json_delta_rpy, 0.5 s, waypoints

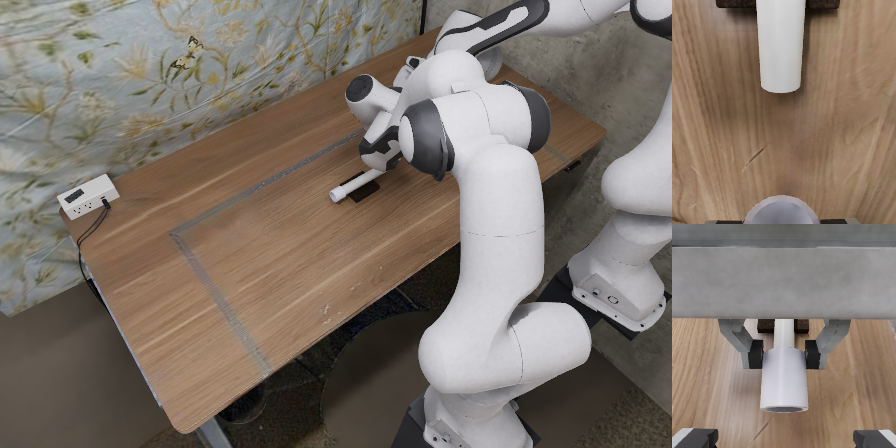R 583 -172 150, 0 49 -87, 100 0 0, 60. L 582 -107 107, 0 -50 -86, 100 0 0, 33. Camera -57 622 1035, 45 -37 -81, -63 -78 0

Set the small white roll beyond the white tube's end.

{"right": {"position": {"x": -1.0, "y": 28.5, "z": -47.9}, "rotation": {"roll": 0.4, "pitch": -0.3, "yaw": 0.5}}, "left": {"position": {"x": -1.3, "y": 0.8, "z": 1.0}, "rotation": {"roll": 0.1, "pitch": 0.0, "yaw": -0.1}, "grip": 0.00}}
